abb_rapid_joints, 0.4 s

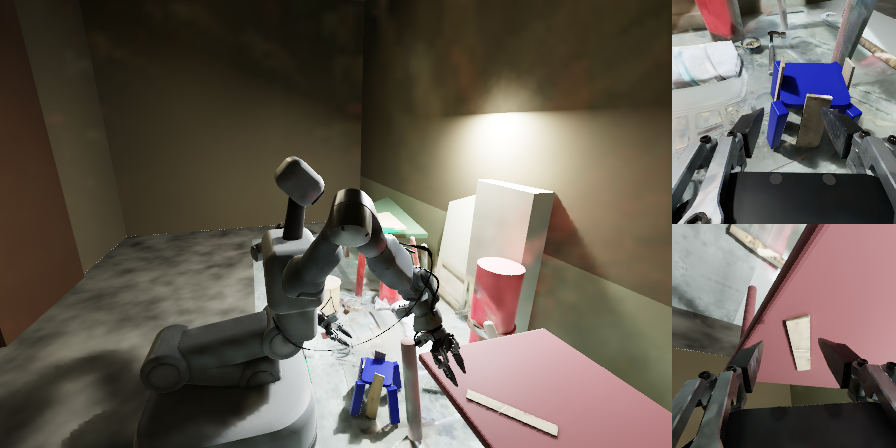R joints 103 48 -155 126 3 -20 -49, 400 -458 490, 34 -46 -82, 83 55 4, 60. L joints 96 -35 15 -126 -25 1 -30, 244 76 250, 72 -43 -54, -49 -87 4, 61. Camera -134 -1059 1161, 26 92 -29, 96 -27 0
T_ROB_R: MoveAbsJ [103.0,48.2,-154.7,126.0,2.7,-19.7,-48.9], vmax, fine, tool0;
T_ROB_R: g_MoveTo 60.1;
T_ROB_L: MoveAbsJ [96.2,-34.7,14.7,-126.2,-24.8,1.2,-30.0], vmax, fine, tool0;
T_ROB_L: g_MoveTo 60.7;

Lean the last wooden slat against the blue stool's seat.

T_ROB_R: MoveAbsJ [97.8,46.8,-155.2,126.3,-7.7,-25.1,-47.6], vmax, fine, tool0;
T_ROB_R: g_MoveTo 60.5;
T_ROB_L: g_MoveTo 62.3;
